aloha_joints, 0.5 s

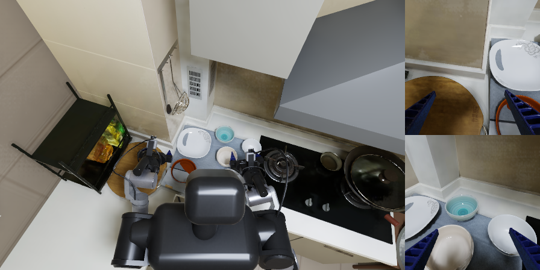R joints 11 -20 6 -135 -11 41 -81, 434 -214 152, 94 16 -29, 16 -99 -2, 103. L joints -8 9 7 -138 14 83 93, 441 218 164, 81 -12 -57, -16 -99 -2, 103. Camera -93 18 1225, 51 -2 -86, -1 -100 2
[-0.139, 0.158, 0.118, -2.412, 0.251, 1.447, 1.625, 1.00, 0.186, -0.345, 0.102, -2.351, -0.187, 0.708, -1.415, 1.00]

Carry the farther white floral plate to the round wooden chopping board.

[-0.199, 0.174, 0.135, -2.321, 0.340, 1.497, 1.399, 0.60, 0.186, -0.345, 0.102, -2.351, -0.187, 0.708, -1.415, 1.00]
